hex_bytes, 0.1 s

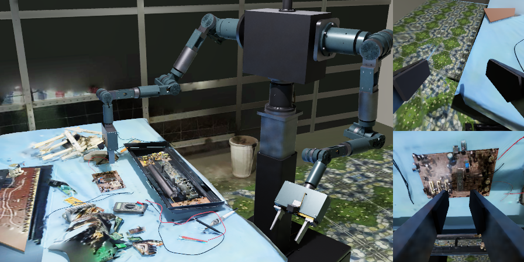R -380 778 1762, -1 100 0, -35 0 94, 27. L 275 751 1141, -51 66 -55, -72 2 70, 80. Base. Camera 880, 0 34 94, 100 0 0

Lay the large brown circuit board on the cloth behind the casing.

done
